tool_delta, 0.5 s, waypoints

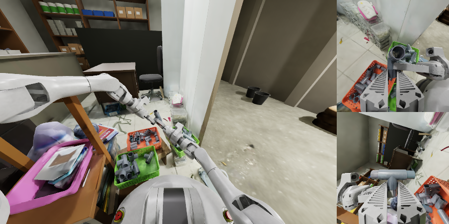R -93 472 596, -70 -9 71, 18 93 31, 35. L -122 472 585, 44 85 28, 72 -14 -68, 28. Base. Camera 759, 0 55 84, 100 0 0

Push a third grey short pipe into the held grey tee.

R500500500500500500465 L501498500501500500515
